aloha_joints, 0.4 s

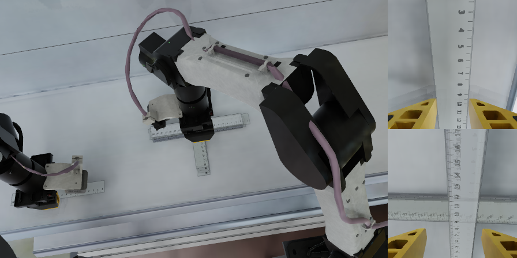R joints 37 120 93 -67 1 -52, 305 -5 55, -6 -4 -100, 100 -2 -5, 48. L joints 23 92 49 -52 0 114, 212 327 26, -8 -3 -100, -100 2 8, 27. Camera 9 -3 717, 39 2 -92, -14 -99 -8
[0.406, 1.612, 0.854, -0.900, 0.006, 1.993, 0.28, 0.647, 2.098, 1.622, -1.166, 0.009, -0.901, 0.51]

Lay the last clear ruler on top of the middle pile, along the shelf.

[0.277, 1.542, 0.968, -1.012, 0.008, 1.859, 0.23, 0.534, 1.934, 1.573, -1.223, 0.009, -0.803, 0.51]
